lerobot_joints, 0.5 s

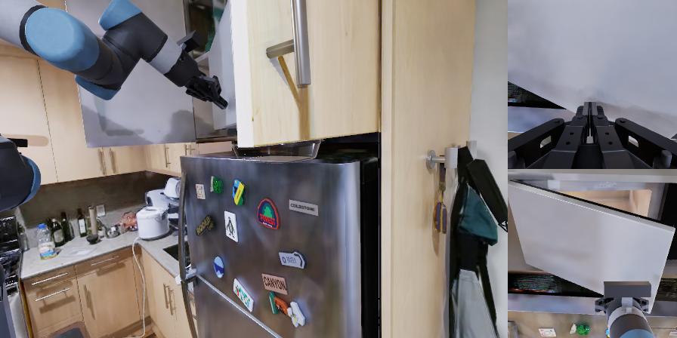R joints -216 -102 132 -170 -62 -21, 537 -77 91, 83 -1 -56, -1 -100 0, 1. Camera 102 -634 -3, 69 71 -13, 71 -70 -6
{"j1.pos": -215.7, "j2.pos": -102.2, "j3.pos": 132.2, "j4.pos": -170.4, "j5.pos": -61.8, "j6.pos": -21.5, "grip.pos": 2}

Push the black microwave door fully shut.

{"j1.pos": -215.6, "j2.pos": -94.3, "j3.pos": 128.8, "j4.pos": -178.7, "j5.pos": -59.1, "j6.pos": -20.4, "grip.pos": 0}
